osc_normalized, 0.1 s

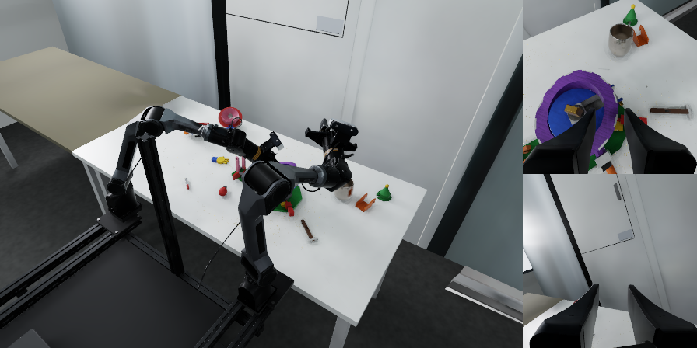R 426 -256 379, 82 55 15, 56 -75 -35, 29. L 369 -121 170, 57 -41 -71, -58 -81 0, 31. Camera -458 -636 948, 63 45 -63, 59 -81 1

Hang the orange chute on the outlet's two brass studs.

[0.043, -0.042, -0.062, -0.009, 0.007, -0.044, 0.41, 0.000, 0.000, 0.000, 0.000, 0.000, 0.000, 0.39]
